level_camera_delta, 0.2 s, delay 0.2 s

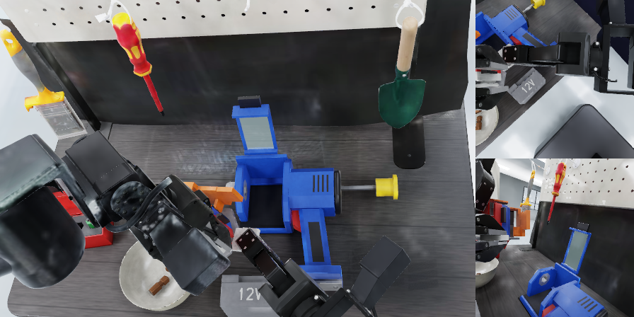R -116 692 292, -57 18 80, 27 96 -2, 7. L -160 650 270, 28 96 -2, -72 20 -66, 22. Camera 856, -16 84 52, 98 19 0

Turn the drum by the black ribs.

R500500500500500500493 L487503497508530500499
